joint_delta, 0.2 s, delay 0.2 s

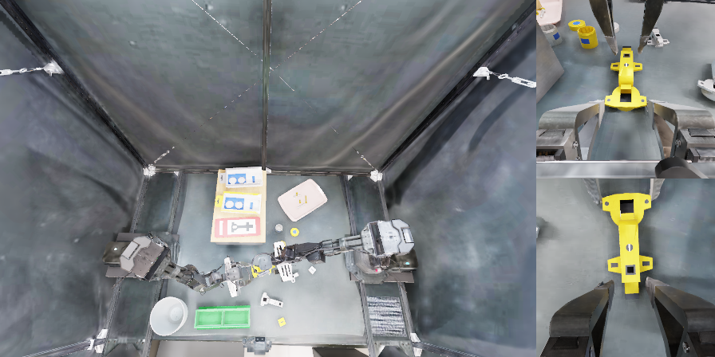R joints 3 10 31 12 25 -20, -38 -50 32, -11 39 -92, 97 22 -2, 29. L joints -25 22 49 -54 -47 20, -63 45 17, 24 -82 -52, -96 -28 -1, 49. Camera -164 1 1135, 44 -2 -90, 1 -100 3

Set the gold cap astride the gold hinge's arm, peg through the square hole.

R500465520498504504501 L500500500500500500458
